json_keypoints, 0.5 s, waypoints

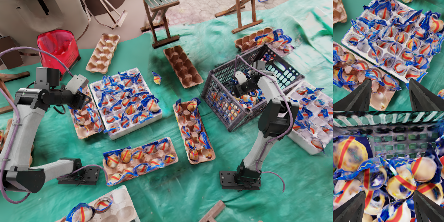R 468 -425 114, 32 18 -93, 50 -87 0, 59. L 283 341 291, 52 -30 -80, -50 -87 0, 46. Camera -132 -14 966, 47 -1 -88, 3 -100 2
{"right": {"points": [429.4, -446.4, 226.0, 448.0, -390.1, 114.4, 487.4, -459.0, 114.4]}, "left": {"points": [220.8, 377.0, 387.4, 266.6, 312.4, 291.4, 299.6, 369.6, 291.4]}}

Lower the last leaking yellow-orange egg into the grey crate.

{"right": {"points": [355.6, -408.8, 384.0, 393.9, -365.3, 273.2, 420.2, -430.6, 279.2]}, "left": {"points": [220.8, 377.0, 387.4, 266.3, 311.9, 291.3, 299.9, 370.1, 291.3]}}
